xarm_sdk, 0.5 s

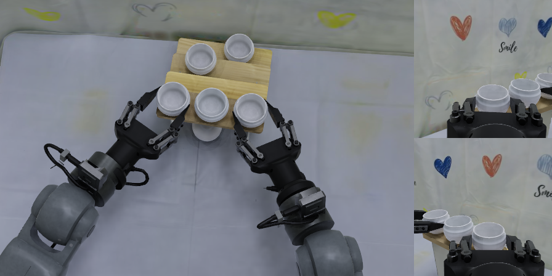R 479 -135 215, 87 42 -27, 44 -90 -1, 60. L 492 5 215, 81 -52 -27, -54 -84 0, 61. Camera 118 -74 1355, 26 1 -97, 5 -100 0
right.set_servo_cartesian([478.8, -134.5, 215.1, -178.3, -74.4, 24.2])
right.set_gripper_position(570)
left.set_servo_cartesian([492.2, 4.8, 215.3, 179.5, -74.4, -32.4])
left.set_gripper_position(577)

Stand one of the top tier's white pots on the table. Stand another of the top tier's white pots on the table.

right.set_servo_cartesian([479.4, -134.0, 230.3, -178.1, -75.0, 24.1])
right.set_gripper_position(421)
left.set_servo_cartesian([492.4, 4.6, 230.4, 180.0, -75.0, -32.8])
left.set_gripper_position(421)
